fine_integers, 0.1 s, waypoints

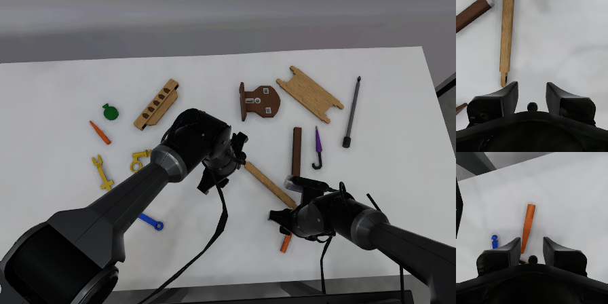R 221 -132 57, -7 10 -99, 26 96 8, 30. L 343 13 126, -3 -17 -98, -78 62 -8, 35. Camera 177 18 774, 31 -1 -95, -3 -100 0
22104,-13197,5693,-3997,-30283,-1451,3045,34285,1278,12583,13064,-27336,2164,3536

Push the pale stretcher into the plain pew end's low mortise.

25791,-12764,7048,3740,-33941,-1954,3502,35510,13195,14841,16553,-24419,2813,3012
